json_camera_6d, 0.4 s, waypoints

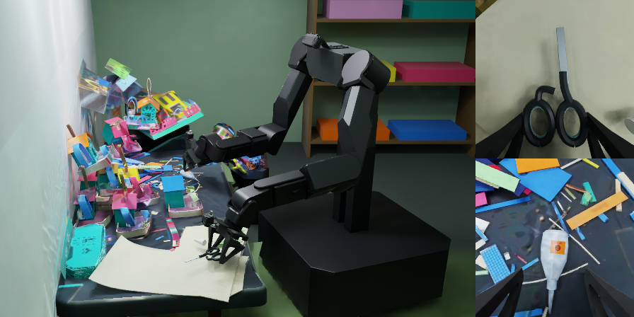R -179 32 2114, -44 56 70, 73 -24 64, 67. L -59 271 1520, -47 88 9, -53 -36 77, 63. Camera 810, 0 -94 -34
{"right": {"position": [-0.179, 0.032, 2.114], "rotation": [-0.532, -0.790, 0.306, 0.726, -0.240, 0.645], "gripper": 0.067}, "left": {"position": [-0.059, 0.271, 1.520], "rotation": [-0.706, -0.313, -0.636, -0.530, -0.363, 0.767], "gripper": 0.063}}

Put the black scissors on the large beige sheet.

{"right": {"position": [-0.179, 0.032, 2.114], "rotation": [-0.533, -0.790, 0.303, 0.725, -0.242, 0.645], "gripper": 0.068}, "left": {"position": [-0.061, 0.270, 1.521], "rotation": [-0.706, -0.314, -0.635, -0.528, -0.365, 0.767], "gripper": 0.047}}
